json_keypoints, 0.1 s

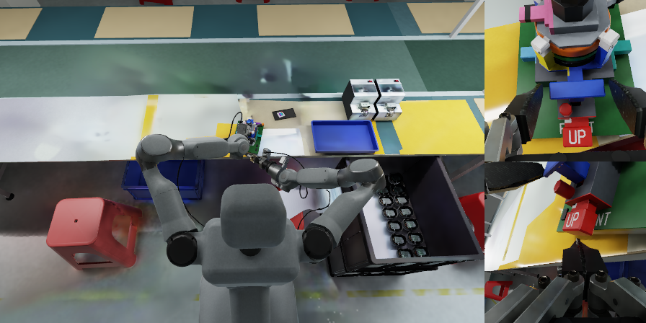R 542 -3 40, 64 68 -35, 16 -56 -81, 0. L 605 -8 82, 59 -13 -80, -22 -98 0, 59. Camera -160 26 1257, 47 -1 -88, -2 -100 0
{"right": {"points": [464.2, -84.5, 81.4, 540.0, 2.9, 47.8, 543.1, -8.4, 31.5]}, "left": {"points": [534.9, 7.6, 178.0, 596.7, -46.6, 81.9, 614.1, 30.8, 82.2]}}

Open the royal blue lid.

{"right": {"points": [472.5, -86.3, 82.0, 548.3, 1.2, 48.8, 551.5, -10.1, 32.6]}, "left": {"points": [535.5, 7.5, 175.1, 597.0, -46.9, 78.9, 614.6, 31.2, 79.3]}}
